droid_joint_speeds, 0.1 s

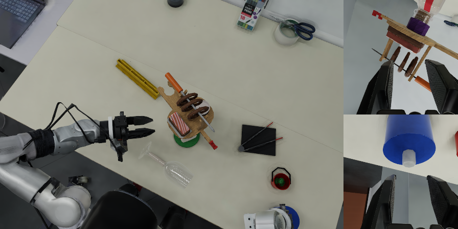R joints -83 -110 99 -31 -31 14 61, 224 -357 110, 29 -50 -82, 87 49 0, 35. L joints -118 103 -139 -36 71 20 26, 273 92 215, 58 -81 -14, 69 57 -44, 34. Camera 106 -58 940, 29 14 -95, 45 -89 0

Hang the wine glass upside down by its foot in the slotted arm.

[0.00, 0.00, 0.00, 0.00, 0.00, 0.00, 0.00, 0.56, 0.46, -0.09, -0.27, -0.45, -0.16, 0.62, -0.18, 0.58]
